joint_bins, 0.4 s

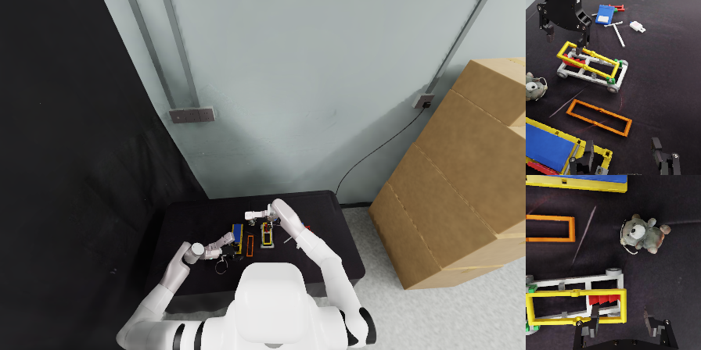R joints 56 8 -51 -60 -37 37 72, 560 -30 77, 27 17 -95, 96 -5 26, 56. L joints -17 59 34 -103 -28 22 -47, 393 141 96, 25 -73 -64, -95 -33 0, 71. Camera -58 14 1181, 67 -3 -74, -7 -100 -3

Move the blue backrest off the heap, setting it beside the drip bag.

148 148 97 130 148 136 136 201 128 128 128 128 128 128 128 255
